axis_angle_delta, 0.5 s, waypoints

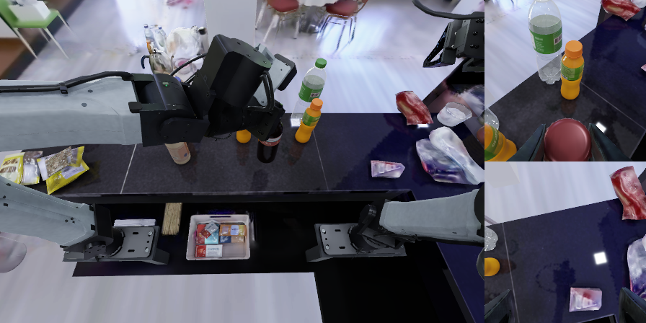R 269 -411 323, 54 -11 -83, -20 -98 0, 70. L 222 -78 247, 59 -64 -50, -73 -69 2, 28. Camera -88 0 554, 51 -2 -86, -2 -100 2

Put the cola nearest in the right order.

right position: 0.0 0.0 0.0; rotation: 0.26 -0.77 0.59 0.1; gripper: 7.0
left position: 2.9 -13.4 -3.1; rotation: 0.13 -0.01 -0.99 16.9; gripper: 0.0
